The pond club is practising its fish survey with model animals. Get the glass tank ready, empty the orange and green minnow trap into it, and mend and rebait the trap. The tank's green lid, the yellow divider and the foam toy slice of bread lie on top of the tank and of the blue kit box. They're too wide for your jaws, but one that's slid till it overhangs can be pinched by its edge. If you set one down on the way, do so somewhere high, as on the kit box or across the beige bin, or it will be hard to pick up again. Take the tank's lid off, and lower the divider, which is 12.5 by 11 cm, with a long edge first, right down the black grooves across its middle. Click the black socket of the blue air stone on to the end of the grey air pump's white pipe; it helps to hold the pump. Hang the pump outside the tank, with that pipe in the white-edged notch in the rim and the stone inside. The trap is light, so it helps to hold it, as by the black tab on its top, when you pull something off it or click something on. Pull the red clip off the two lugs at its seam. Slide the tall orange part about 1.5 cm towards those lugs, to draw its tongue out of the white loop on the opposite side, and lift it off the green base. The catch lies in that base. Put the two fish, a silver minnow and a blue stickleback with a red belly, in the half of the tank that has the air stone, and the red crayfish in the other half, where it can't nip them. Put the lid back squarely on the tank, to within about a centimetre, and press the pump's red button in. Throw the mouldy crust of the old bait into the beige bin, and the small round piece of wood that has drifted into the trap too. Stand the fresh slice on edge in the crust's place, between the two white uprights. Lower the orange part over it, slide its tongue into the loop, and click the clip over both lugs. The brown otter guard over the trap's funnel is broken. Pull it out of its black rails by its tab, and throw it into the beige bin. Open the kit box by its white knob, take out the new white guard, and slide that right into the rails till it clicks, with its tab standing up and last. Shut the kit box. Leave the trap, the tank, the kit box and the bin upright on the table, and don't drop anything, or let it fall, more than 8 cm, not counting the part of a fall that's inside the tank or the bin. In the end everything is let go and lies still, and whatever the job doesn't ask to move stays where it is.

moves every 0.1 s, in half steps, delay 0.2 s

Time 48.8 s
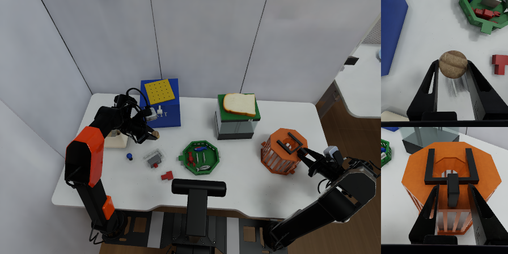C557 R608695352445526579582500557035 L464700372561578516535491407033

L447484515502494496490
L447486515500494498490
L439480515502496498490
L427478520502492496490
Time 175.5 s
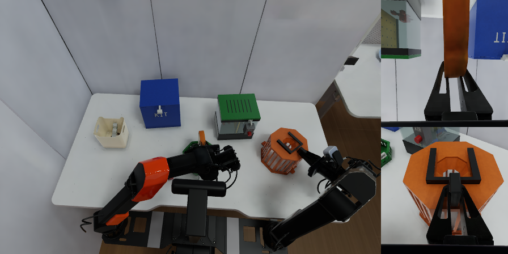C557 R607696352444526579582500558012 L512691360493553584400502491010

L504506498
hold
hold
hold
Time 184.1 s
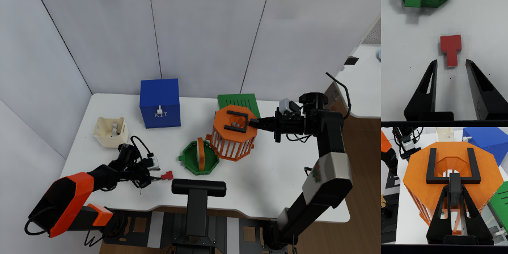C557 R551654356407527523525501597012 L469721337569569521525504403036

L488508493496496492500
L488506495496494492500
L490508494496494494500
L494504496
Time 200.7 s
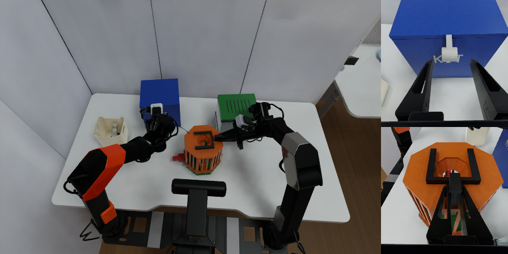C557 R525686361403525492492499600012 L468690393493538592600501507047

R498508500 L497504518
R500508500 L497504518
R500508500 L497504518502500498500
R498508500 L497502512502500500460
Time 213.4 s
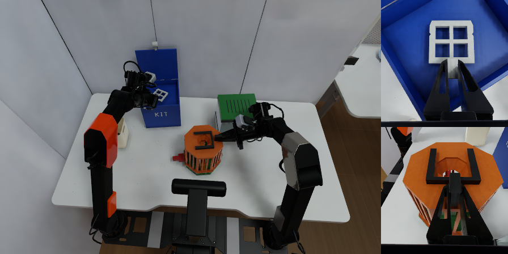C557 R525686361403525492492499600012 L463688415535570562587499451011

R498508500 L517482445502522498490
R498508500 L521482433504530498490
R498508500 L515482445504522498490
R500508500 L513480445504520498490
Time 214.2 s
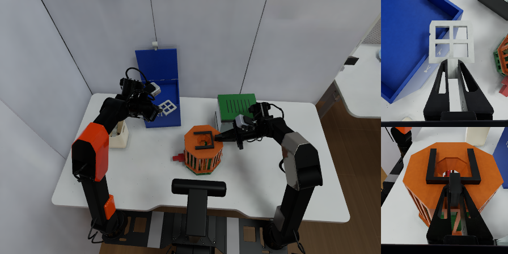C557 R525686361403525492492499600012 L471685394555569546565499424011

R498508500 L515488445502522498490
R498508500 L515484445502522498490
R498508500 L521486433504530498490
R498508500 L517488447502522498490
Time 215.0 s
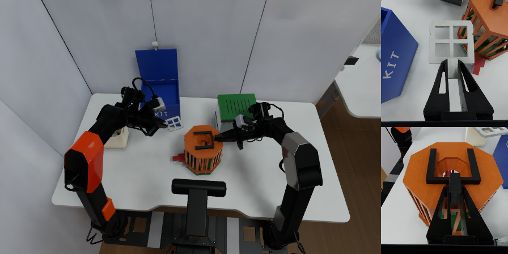C557 R525686361403525492492499600012 L479684371569569523532499405011

R498508500 L514490453502520498490
R498508500 L514490451502520498490
R498508500 L512488463502516498490
R500508500 L515494475502510498490
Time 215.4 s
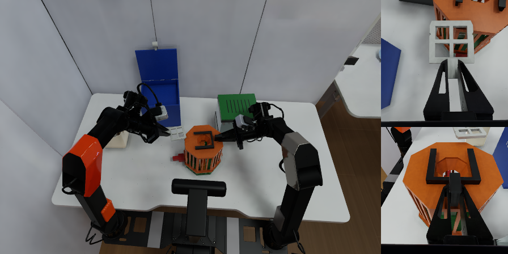C557 R525686361403525492492499600012 L481684363572568513519499402011

R500508500 L517498485502508498490
R498508500 L515500487502506498490
R498508500 L514500491
R498508500 L514502491502504498490
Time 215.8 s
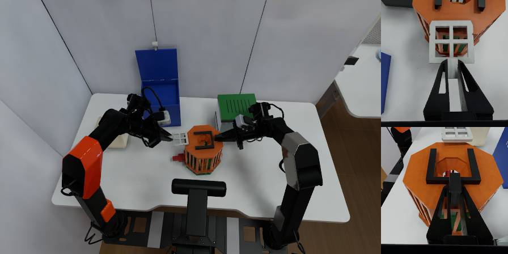C557 R525686361403525492492499600012 L484685359572569509514499401011

R498508500 L514498491502506498490
R498508500 L514498493
R500508500 L510498496
R500508500 L506496498
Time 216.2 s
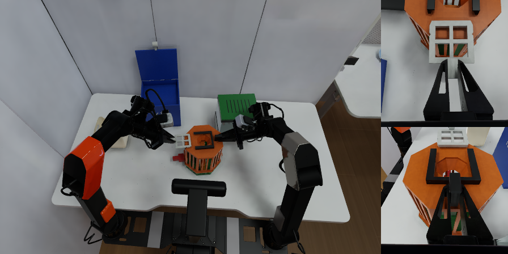C557 R525686361403525492492499600012 L486686357573568507511498401011

R498508502 L502496498
R498508500 L500494500
R498508500 L500494500
R498508500 L500494500
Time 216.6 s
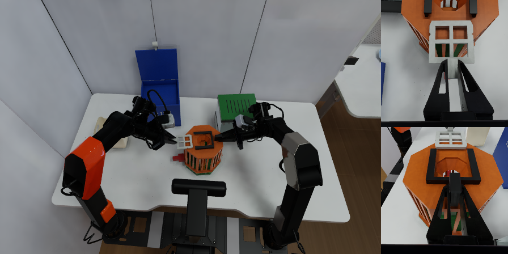C557 R525686361403525492492499600012 L487686357573568506510498401011

R498508500 L500494500
R500508500 L500496500
R500508500
R498508500
R498508500
R498508500
R498508500
R498508500
R500508500
R500508500 L504502502502504504490
R498508500 L506504502502506506490
R498508500 L506504502
R498508500 L504508502
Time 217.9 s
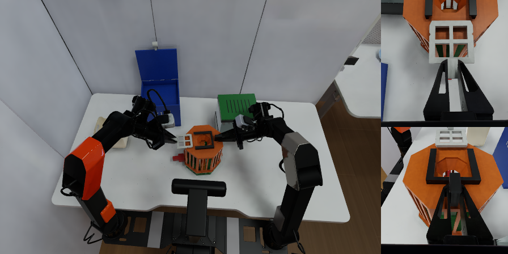C557 R525686361403525492492499600012 L488684357573568507508502400012

R498508500 L514506503
R498508500 L526504505500498500490
R500508500 L542506504
R500508500 L552504503500502498490
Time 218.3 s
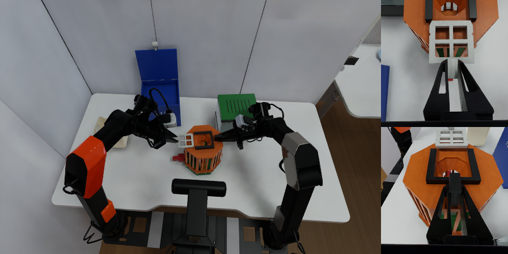C557 R525686361403525492492499600012 L490685358572569507509501400012

R496508500 L562504501500506496490
R492508496 L568506499500510494490
R488508493 L570506495500512494490
R481506489498494500490 L564506491500514492490
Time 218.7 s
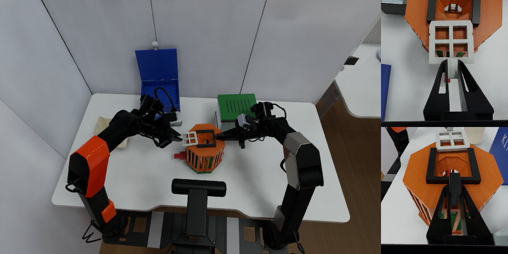C557 R527687362403525495495499600012 L493685360570571512515501401012

R477506485498492500490 L565506487500518492490
R475508483498490500490 L567506485498518490490
R473506481498490502490 L571506485498518490490
R471506481498490502490 L569506483498520490490
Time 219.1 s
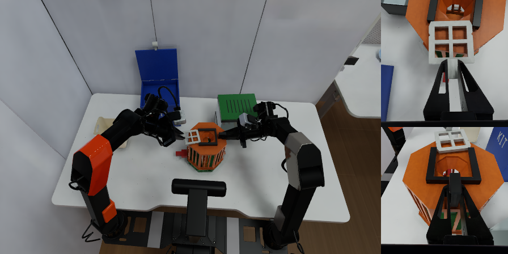C557 R529687363403526498497499600012 L495685361568572514518502402012

R481508485496492500490 L546506490498512494490
R485508489496494498490 L538502490500508494490
R485508489496494498490 L542500492500508494490
R485508489 L536500492498506496490
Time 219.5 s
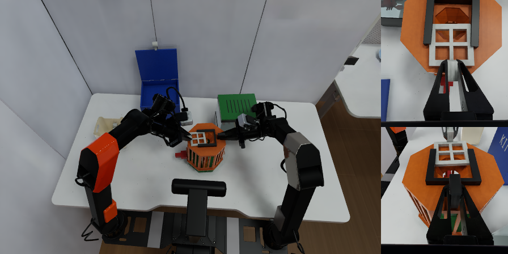C557 R527686362403525495495498600012 L502685360571570510512502401012

R485508489 L536500492498508494490
R483508489 L534502492500508494490
R483508489 L534502490500508494490
R483508489 L534502490500508494490
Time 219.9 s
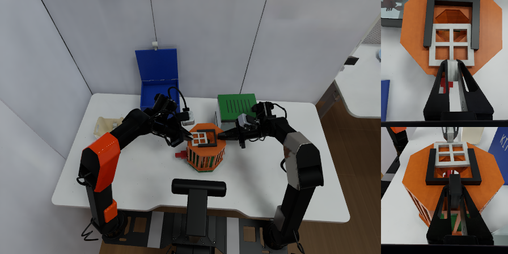C557 R527686362403525495495498600012 L503685360570570510513501401011

R483508489 L534502490500508494490
R483508489 L534502490500508494490
R483508489 L534502490500508494490
R483508489 L534502490500508494490
R483508489 L534502490500508494490
R483508489 L534502490500508494490
R483508489 L519502489500510494490
R483508489 L509502488498510494490
R483508489 L503502488498508494490
R486508491 L497502488498506496490
R490508494 L492502492
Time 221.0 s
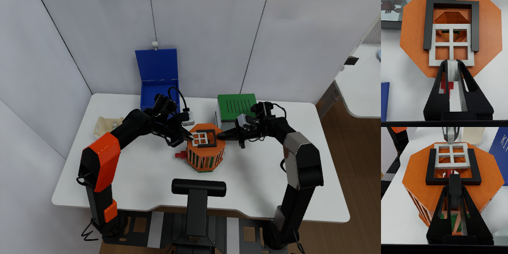C557 R526686362403525494493498600012 L503686360572569508510501400011

R492508496 L486500495
R494508496 L484500495
R496508498 L482500495
R496508498 L482500495
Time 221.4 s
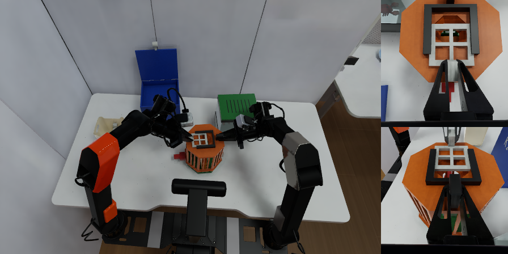C557 R526686361403525493492498600012 L502686359573568507508501400011

R496508498 L488500497
R496508498 L494500496
R496508498
R496508498
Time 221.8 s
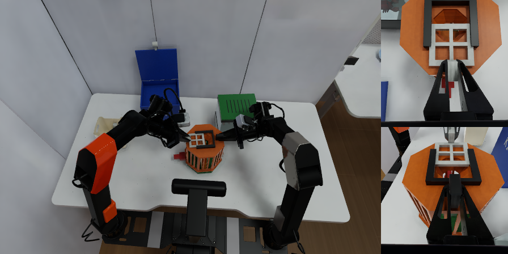C557 R526686361403525493492498600012 L500686359573568507508501400011

R498508498
R498508498
R498508498
R498508498
R498508498
R498508498
R498508498
R498508498
R498508498
R498508498 L504502500500500496490
R498508498 L508502502500498494490
R498506498 L518502505
R498508498 L528500507
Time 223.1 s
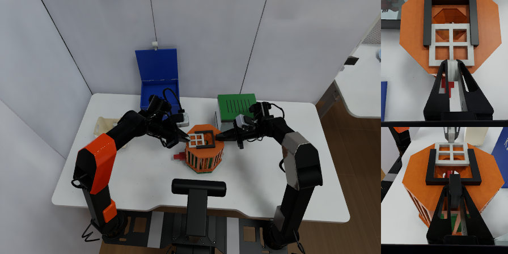C557 R525686361403525493492498600012 L500686359574567506508500400011

R498508498 L534502504
R498508498 L536500504
R498508498 L528502503
R498508498 L524500503
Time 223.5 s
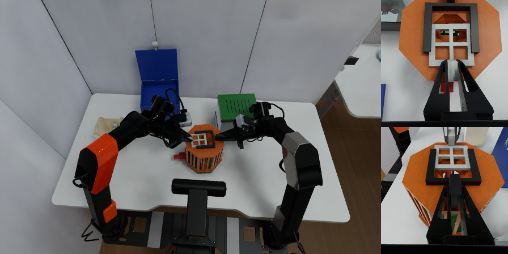C557 R525686361403525493492498600012 L503686359574567507510500400011

R498508498 L524500503
R498508498 L526500503
R498508498 L528500503
R498508498 L528500503
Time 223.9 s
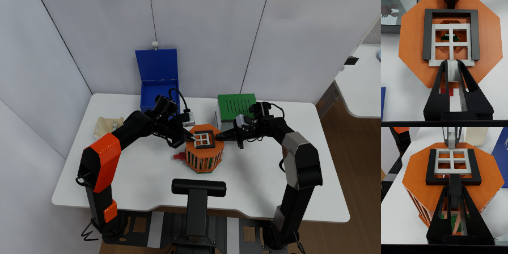C557 R525686361403525493492498600012 L505686359574567507510500400011

R498506498 L526500503
R498506498 L520500501
R498508498 L514500501
R498508498 L510500502
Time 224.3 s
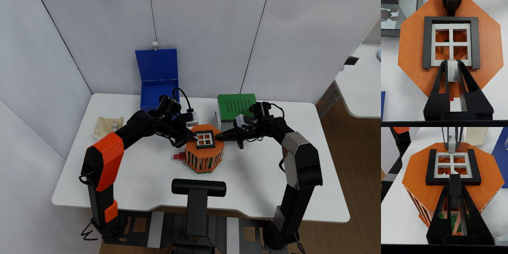C557 R525686361403525493492498600012 L508686360574567507510500400011

R498506498 L510500502
R498506498 L510500502
R498508498 L510500502
R498508498 L510500502
R498508498 L510500502
R498508498 L510500502
R498508498 L510500502
R500508500 L504502500502502498490
R502508502 L498502498
R500508502498500498521 L498500498502502498521
R500508502498502498521 L500498500502502500521
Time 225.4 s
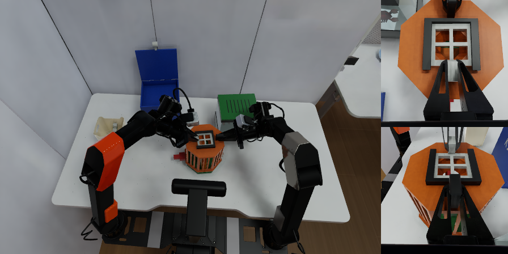C557 R526686361403525492492498600012 L508686360574567507509500400011

R500504500498500500516 L498500502500500500516
L496502504
R500498496 L494504504
L494506506
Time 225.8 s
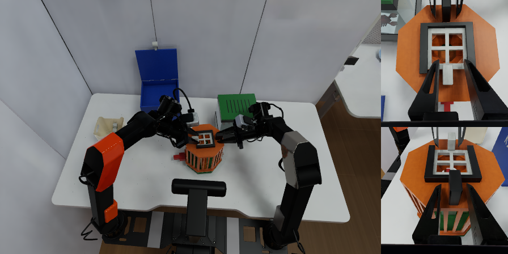C557 R526688362404526493492499600030 L509685359576565506508500400031

L496504504
R530492501500502502500 L480482509502496500500
R558486503 L465462514506492498500
R577482512498508500500 L453446520508488496500
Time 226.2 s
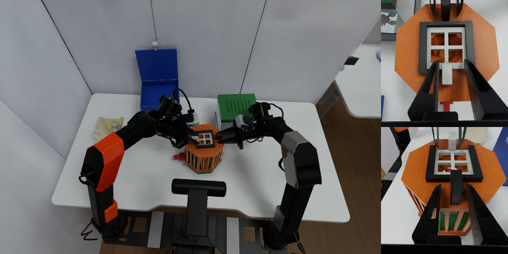C557 R526688361404526492491499600031 L508686359575566506508500400031

R555484515498508500500 L465454512506492494500
R551498510500520500500 L471466529512484491500
R558514505502532498500 L474476549515474487500
R552510497506526498500 L478482541512478491500
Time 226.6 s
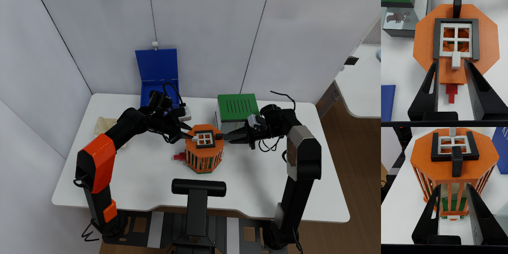C557 R538689362404527496497503600031 L502678362577563514515504401031

R552508496508526500500 L474478539514478489500
R560518499504534498500 L470472551515472485500
R546512498504526498500 L476480537512478491500
R540506496506526500469 L476478539514478491514
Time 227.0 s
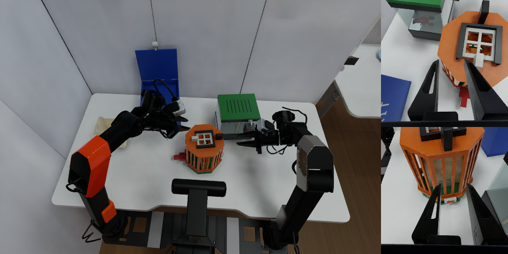C557 R549694362406530517519504598031 L498675372577554533533510406031

R546512500506534498469 L472472551517472485514
R550514500506540498483 L465470562519468483508
R540508498506540498500 L463470562519468485500
R530508499508538498500 L465472562519466485500
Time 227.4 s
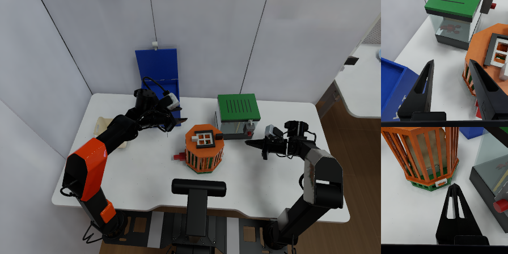C557 R556698362412532534537504593000 L494671380575545549547515413045

R524506497508538498500 L467476564517466485500
R518504497506538498500 L467476562517468485500
R512500497506536498500 L467476564517468483500
R504496498506536498500 L467480564517466485500
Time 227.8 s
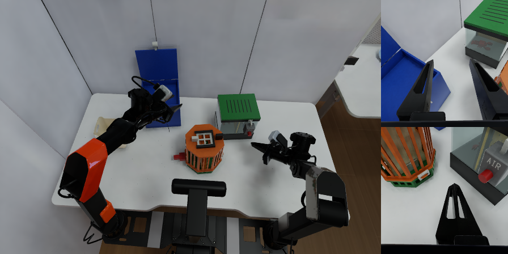C557 R564702363429535561566503575000 L487663394563527572570520431045

R500496500506536500500 L467484566517466485500
R498494500506534500500 L469480566517468485500
R496496498506534500500 L469478566517468485500
R494494498506534500500 L469482568515468485500
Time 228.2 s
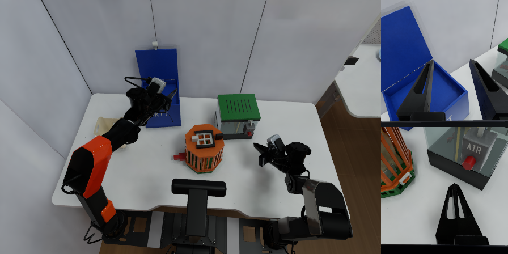C557 R566704364451536579585502552000 L480657406547510588586519452045

R492494498504532500500 L469482568515468485500
R489498515504528500500 L469484568515468485500
R485500531506526500500 L471486567517468485500
R485500525504514502500 L484498545510480492500
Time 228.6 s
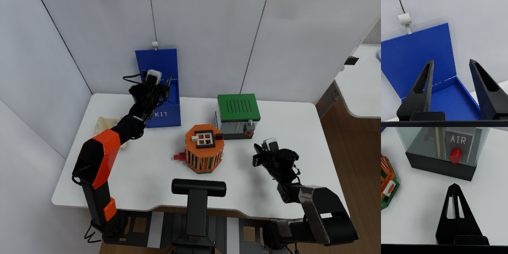C557 R567705366475536590596500527000 L474651418526494596596513475045

R486496509 L486504543506484492500
R492484502506498504500 L480494543510480490500
R494482502506498504500 L480492543510480492500
R496484502504498504500 L489502531504488496500
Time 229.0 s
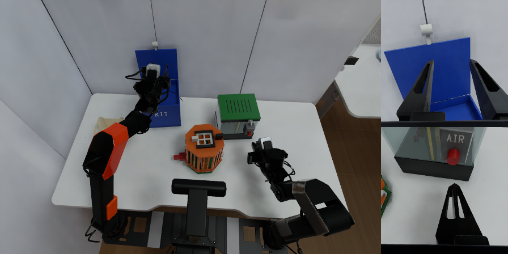C557 R566708368482537591598499520000 L470648426511485598599507490045

R496484502 L489504525504490496500
R498488502 L485498523506488496500
R498494502 L487496523506488496500
L489500523504490496500
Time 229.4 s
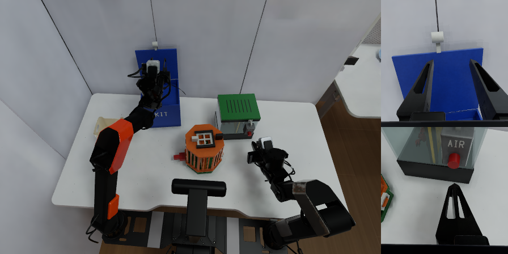C557 R566706368481536591598500520000 L469647430504481598600504497045

L491500520504492498500
L491500518504492498500
L489500517504492496500
L489500517502492496500
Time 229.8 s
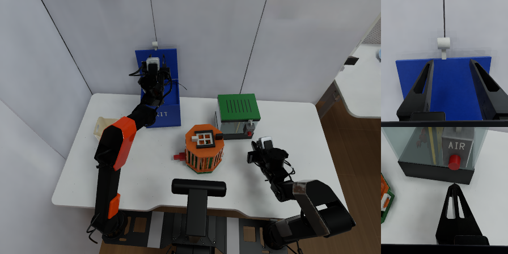C557 R566706368481535591598500521000 L467645433497477597600501504045

L493502512502494498500
L494502506
L496506504
L494504502
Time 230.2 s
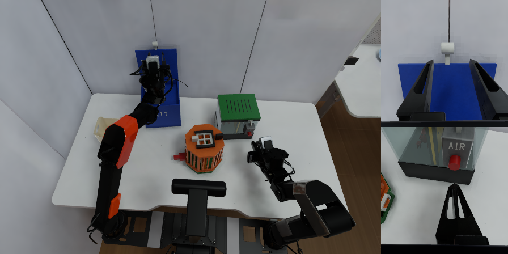C557 R565706368481535591598500521000 L466644435494476597600499506045

L494502502
L494502502
L496502502
hold
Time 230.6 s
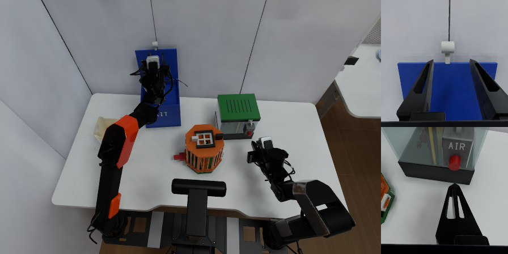C557 R565706368481535591598500521000 L466645435493476597600499507045

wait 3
R497502522502498498500 L497496524498502502500
R492504544 L494494548496502502500
R496508544 L493492562
R499508530498498498500 L497498566
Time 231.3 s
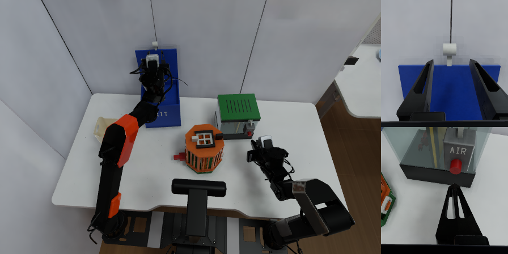C557 R565705371480534592598500522000 L465643437493476597600499507045

R503502514 L502508544
R503500516 L503516522498502502460
R503500520 L506514508496502502460
R503500516 L504504502498502500469
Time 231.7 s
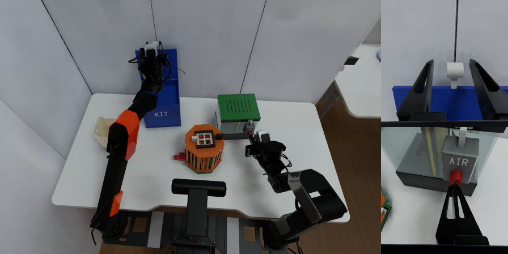C557 R564706376478535591597500523000 L464642447493476597600500508031

R502502508 L502502500500502500481
R503500488 L502502500500500500481
R505498476 L500502500498500500481
R505496470
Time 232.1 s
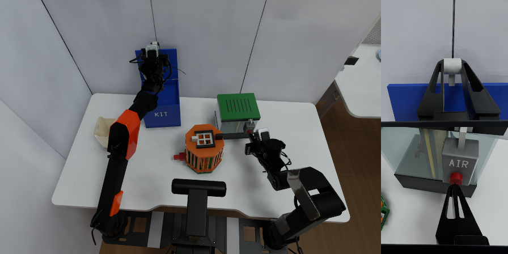C557 R564706377479535591597500523000 L464642447494476597600500507020

R505496472
R505500478
R503500480
R503502482
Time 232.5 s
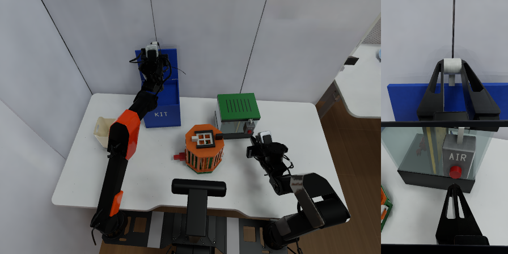C557 R565705373479534592597500523000 L464642447494477597600500507020

R503500482
R503502482
R501502486
R500502492
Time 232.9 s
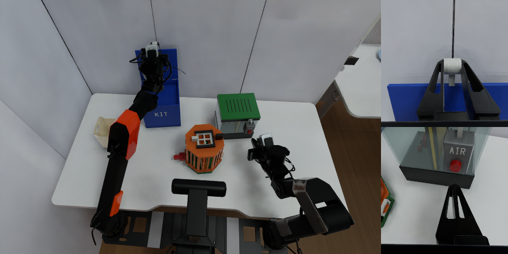C557 R566704370479534592597500523000 L464642447494477597600500507020

R500504496
R500502496
R500502496
hold
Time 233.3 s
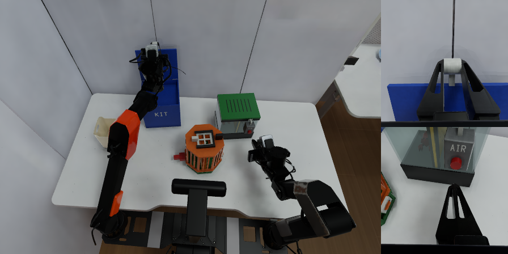C557 R565704369479534592597500523000 L464642447494477597600500507020

hold
hold
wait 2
R503482488 L505500470496500498490
R507464474 L507502440490498496490
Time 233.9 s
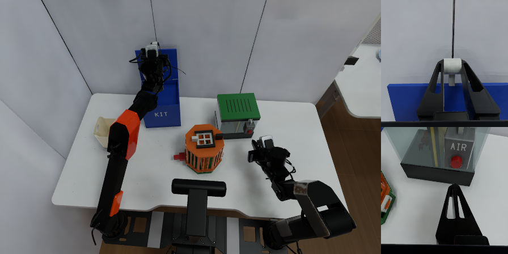C557 R565705369479534591597500523000 L464642447494477597600500507020

R509448470 L505504428484498497490
R507446470506502502500 L504508424484498497490
R508452468 L504514422482498499490
R506454468 L504516426482500499490
